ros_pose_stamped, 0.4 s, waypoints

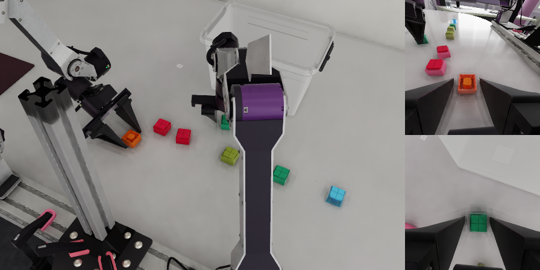R 401 -65 19, 24 10 -97, 38 -93 0, 51. L 247 116 20, -5 -81 -59, -100 6 0, 52. Camera -206 -311 735, 57 30 -76, 46 -89 0
right_pose: {position: {x: 0.4015, y: -0.0650, z: 0.0195}, orientation: {x: -0.973, y: -0.190, z: -0.130, w: 0.025}}
right_gripper: {position: 0.0508}
left_pose: {position: {x: 0.2466, y: 0.1165, z: 0.0197}, orientation: {x: 0.610, y: -0.649, z: 0.311, w: 0.332}}
left_gripper: {position: 0.0522}

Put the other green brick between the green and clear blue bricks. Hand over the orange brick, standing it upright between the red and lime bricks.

right_pose: {position: {x: 0.4014, y: -0.0654, z: 0.0179}, orientation: {x: -0.973, y: -0.189, z: -0.129, w: 0.026}}
right_gripper: {position: 0.0480}
left_pose: {position: {x: 0.2467, y: 0.1166, z: 0.0197}, orientation: {x: 0.610, y: -0.649, z: 0.311, w: 0.332}}
left_gripper: {position: 0.0479}
